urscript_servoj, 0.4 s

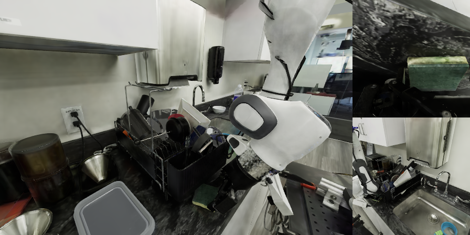R joints -10 22 26 -147 -150 160 148, 395 156 19, 49 9 -87, -19 98 -1, 88. Camera 305 480 402, 54 -77 -34, -82 -58 -1
servoj([-0.1758, 0.3909, 0.4521, -2.5709, -2.6265, 2.7854, 2.5861])
rq_move(0)

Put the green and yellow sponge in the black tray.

servoj([-0.2214, 0.4396, 0.4876, -2.5505, -2.6032, 2.7535, 2.5273])
